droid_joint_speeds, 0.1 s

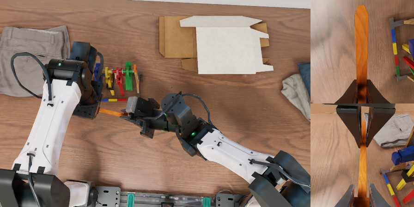R joints 48 96 45 28 -31 -13, 239 141 175, 16 93 -34, 99 -16 3, 17. L joints -4 87 74 -78 0 -83, 255 236 171, -1 1 -100, 99 -17 -1, 8. Camera 48 39 921, 29 2 -96, 6 -100 0

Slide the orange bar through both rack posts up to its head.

[0.01, 0.01, 0.00, 0.01, 0.01, 0.02, 1.00, 0.00, 0.00, 0.00, 0.00, 0.00, 0.00, 1.00]
